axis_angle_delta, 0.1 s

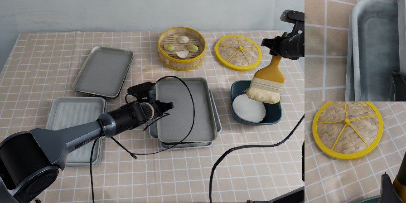R 465 -422 242, 62 -21 -76, -33 -94 0, 29. L 346 -30 77, 51 -33 -79, 2 -92 40, 7. Camera -3 -2 727, 50 -1 -86, -2 -100 0

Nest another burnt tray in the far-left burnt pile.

right position: 0.0 0.0 0.0; gripper: 0.0
left position: -0.1 0.1 0.6; rotation: 0.54 -0.06 -0.84 0.5; gripper: 0.0
